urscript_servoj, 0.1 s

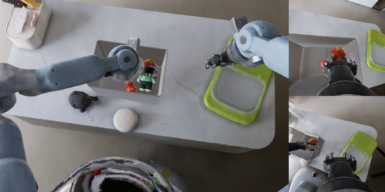R joints 64 52 -118 97 140 -38 16, 515 -216 198, 16 13 -98, 31 -95 -8, 55. L joints -5 -58 57 -92 -131 22 -56, 507 19 70, 28 -24 -93, -7 -97 23, 54. Camera 98 -18 1078, 29 4 -96, 14 -99 0
servoj([1.1139, 0.9012, -2.0681, 1.6842, 2.4353, -0.6629, 0.2758]) # right
rq_move(120) # right
servoj([-0.0809, -1.0045, 1.0024, -1.6104, -2.2910, 0.3907, -0.9819]) # left
rq_move(123) # left

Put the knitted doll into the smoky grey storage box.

rq_move(117) # right
servoj([-0.0617, -1.0170, 1.0141, -1.5761, -2.2658, 0.3863, -0.9536]) # left
rq_move(222) # left
